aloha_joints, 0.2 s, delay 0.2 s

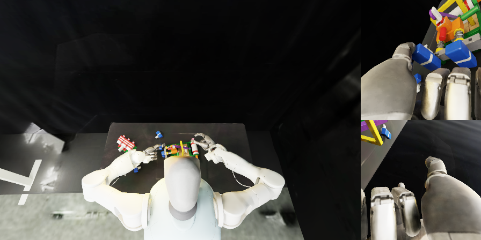R joints 70 -64 2 113 -30 -27 -17, 475 -102 221, 28 91 -29, -75 40 53, 66, tips -46 -57 206, -42 -133 205, -18 -76 102, 2 -77 94, 20 -85 82. L joints 67 -62 -7 93 23 -4 -19, 461 147 108, 34 -94 2, 2 -1 -100, 58, tips -54 67 199, -54 137 199, -20 77 100, 0 79 94, 18 86 83. Camera -91 25 1366, 54 -2 -84, -2 -100 1
[1.178, -1.074, -0.129, 1.619, 0.400, -0.062, -0.331, 0.61, -0.054, 0.067, 0.199, -0.054, 0.137, 0.199, -0.020, 0.077, 0.100, 0.000, 0.079, 0.094, 0.018, 0.086, 0.083, 1.221, -1.113, 0.039, 1.967, -0.525, -0.474, -0.301, 0.70, -0.046, -0.057, 0.206, -0.042, -0.133, 0.205, -0.018, -0.076, 0.102, 0.002, -0.077, 0.094, 0.020, -0.085, 0.082]

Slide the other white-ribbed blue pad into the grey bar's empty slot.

[1.171, -1.057, -0.129, 1.606, 0.409, -0.061, -0.328, 0.15, -0.054, 0.067, 0.199, -0.054, 0.137, 0.199, -0.021, 0.077, 0.100, 0.000, 0.079, 0.094, 0.018, 0.086, 0.083, 1.221, -1.113, 0.039, 1.967, -0.525, -0.474, -0.301, 0.71, -0.046, -0.057, 0.206, -0.042, -0.133, 0.205, -0.018, -0.076, 0.102, 0.002, -0.078, 0.094, 0.020, -0.085, 0.082]
